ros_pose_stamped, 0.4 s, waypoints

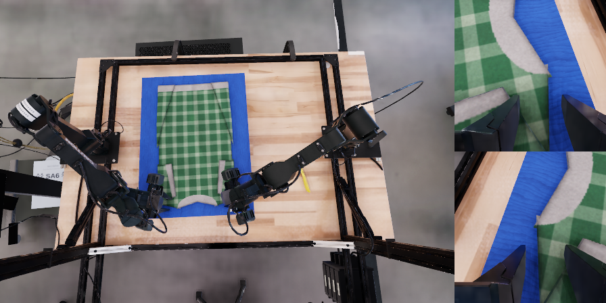R -217 -17 92, -18 59 -78, 96 29 0, 29. L -223 182 89, -11 -61 -78, -98 20 -2, 31. Camera -273 -29 1014, 24 0 -97, -2 -100 -1
right_pose: {position: {x: -0.2166, y: -0.0168, z: 0.0923}, orientation: {x: -0.561, y: -0.760, z: -0.195, w: 0.265}}
right_gripper: {position: 0.0293}
left_pose: {position: {x: -0.2233, y: 0.1819, z: 0.0895}, orientation: {x: 0.595, y: -0.732, z: 0.215, w: 0.252}}
left_gripper: {position: 0.0308}

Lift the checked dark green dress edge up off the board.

right_pose: {position: {x: -0.2159, y: -0.0168, z: 0.0892}, orientation: {x: -0.559, y: -0.761, z: -0.195, w: 0.264}}
right_gripper: {position: 0.0000}
left_pose: {position: {x: -0.2234, y: 0.1818, z: 0.0863}, orientation: {x: 0.591, y: -0.736, z: 0.215, w: 0.250}}
left_gripper: {position: 0.0000}
